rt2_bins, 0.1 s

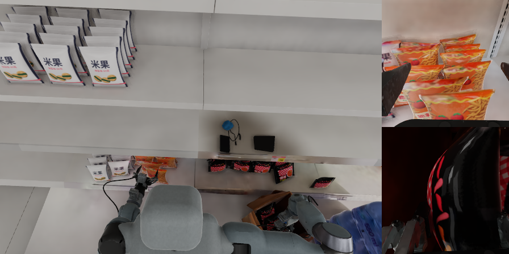R 119 -597 195, -31 2 -95, 86 44 -28, 47. L 413 199 385, 95 -17 -27, -18 -98 1, 101. Camera -82 -36 1602, 55 0 -84, 4 -100 2

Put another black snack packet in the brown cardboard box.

0 128 128 126 128 128 128 148 128 128 128 128 128 128 0
